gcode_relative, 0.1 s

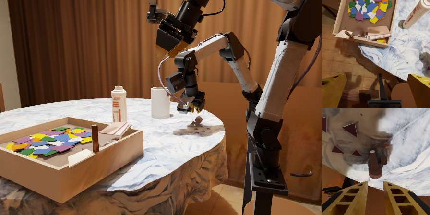R 264 -81 70, -12 -38 -92, 95 -31 0, 22. L 272 351 324, 50 0 -87, 0 -100 0, 94. Camera 87 989 326, 30 -93 -22, -95 -30 0

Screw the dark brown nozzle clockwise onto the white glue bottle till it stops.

T1 G91 G1 X0.0 Y1.1 Z-2.8 A-0.4 B0.5 C0.6 S22.3
